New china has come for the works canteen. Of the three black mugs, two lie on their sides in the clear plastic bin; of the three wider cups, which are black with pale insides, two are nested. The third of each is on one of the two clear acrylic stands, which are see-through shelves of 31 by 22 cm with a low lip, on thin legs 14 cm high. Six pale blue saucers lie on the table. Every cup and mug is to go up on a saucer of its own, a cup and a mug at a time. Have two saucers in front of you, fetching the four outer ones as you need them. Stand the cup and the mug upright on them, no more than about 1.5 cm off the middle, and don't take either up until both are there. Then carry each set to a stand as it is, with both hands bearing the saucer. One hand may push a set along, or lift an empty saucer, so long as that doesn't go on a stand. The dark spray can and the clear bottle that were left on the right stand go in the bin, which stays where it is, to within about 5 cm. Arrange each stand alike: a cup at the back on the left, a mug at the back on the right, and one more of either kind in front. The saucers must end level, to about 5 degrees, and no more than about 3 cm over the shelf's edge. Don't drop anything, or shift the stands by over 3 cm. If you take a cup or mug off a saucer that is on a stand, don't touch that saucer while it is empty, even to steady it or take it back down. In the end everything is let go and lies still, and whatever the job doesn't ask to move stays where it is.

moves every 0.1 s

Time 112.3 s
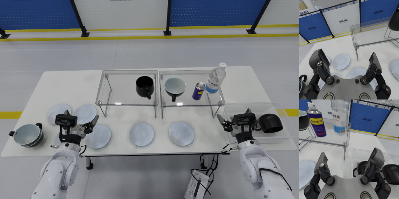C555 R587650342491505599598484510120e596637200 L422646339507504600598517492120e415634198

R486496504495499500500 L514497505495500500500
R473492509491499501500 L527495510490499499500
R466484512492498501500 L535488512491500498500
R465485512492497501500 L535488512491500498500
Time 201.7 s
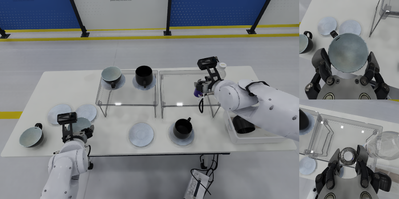C555 R553635369479561576596499527046e617582264 L415665328472557577596511526110e425639202

R500498501 L541506501498509498490
R500498501 L528504500498507499490
R500497501 L528502501499507499490
R500497502 L534503501499508498490
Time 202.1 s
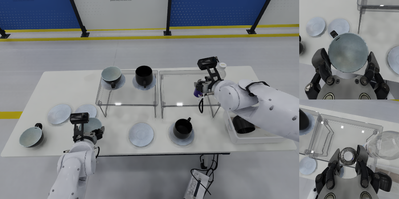C555 R553635369479561576596499526046e617583264 L425667329480559578598510518110e426639202

R500498501 L541504501499510498490
L528503501499507498490
L528503501499506498490
L534504501499508498490
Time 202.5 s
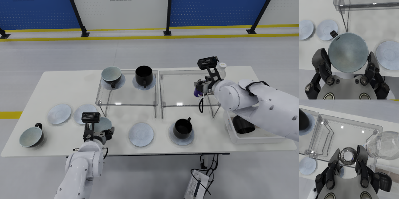C555 R553635369479561577596500526046e617583264 L439668329491560579600508505110e427639204

L541505500498510498490
L528503501498506499490
L528503501499506498490
L534504501499508498490
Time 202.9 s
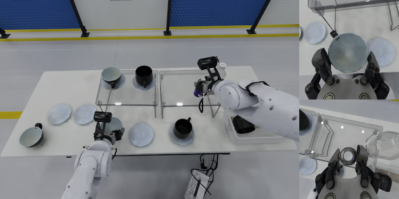C555 R553635370479561577596499526046e617583264 L452669330500562579600506495110e429640206

L540505500498510498490
L529504500499507498490
L528504500499507498490
L535504501498508498490
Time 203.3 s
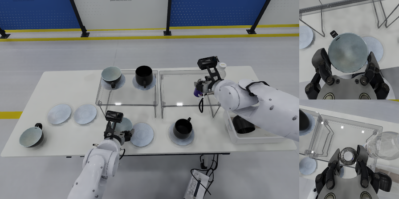C555 R553635370479561577596499526046e617583264 L464671331510563577599504484110e430641209

L541504501498510498490
L528503500499507499490
L524504500499506499490
L527504500499506499490
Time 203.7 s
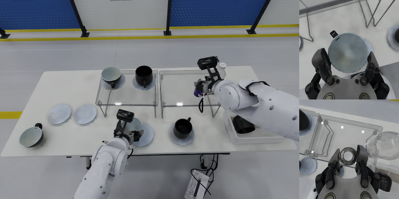C555 R553635370479561577596499526046e617583264 L473672331517563575597503476110e432641212

L522502500499505498490
L516506500499504499490
L513510500
L514511499499503499490
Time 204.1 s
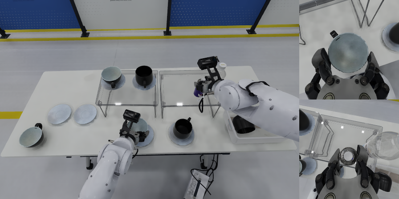C555 R553635370479561577596499526046e617583264 L481675331522564574595502470110e434641214

L512508499499503499490
L507504500
L506505500
L504507500
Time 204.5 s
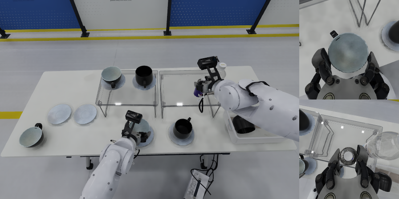C555 R553635370479561577596499526046e617583264 L482677332523564573595501469110e435641214

L504508499
L504508498
L505508498
L504506498
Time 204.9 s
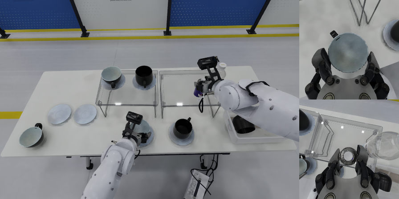C555 R553635370479561577596499526046e617583264 L483679332523564573595501469110e435642214

L503503498
L503501498
L503501499500501499514
L503501499500501499510
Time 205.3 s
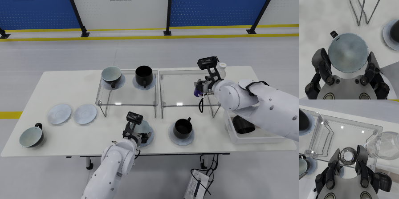C555 R553635370479561577596499526046e617583264 L483679332524564573595501468110e435642214

L502502498499500500508
L501502498
L502501499
hold
